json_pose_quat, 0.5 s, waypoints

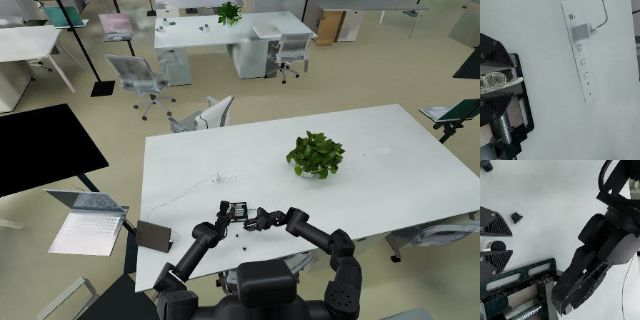R 503 1 55, 9 77 -64, 99 -10 2, 19. L 612 105 63, 79 -18 -58, -22 -98 0, 34. Camera -50 78 1301, 65 -3 -76, -3 -100 2
{"right": {"position": [0.503, 0.001, 0.055], "rotation": [0.280, -0.670, -0.608, -0.321], "gripper": 0.019}, "left": {"position": [0.612, 0.105, 0.063], "rotation": [0.052, 0.883, -0.098, 0.456], "gripper": 0.034}}

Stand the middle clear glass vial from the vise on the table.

{"right": {"position": [0.498, -0.001, 0.035], "rotation": [0.284, -0.673, -0.605, -0.317], "gripper": 0.034}, "left": {"position": [0.614, 0.104, 0.065], "rotation": [0.051, 0.881, -0.098, 0.459], "gripper": 0.000}}
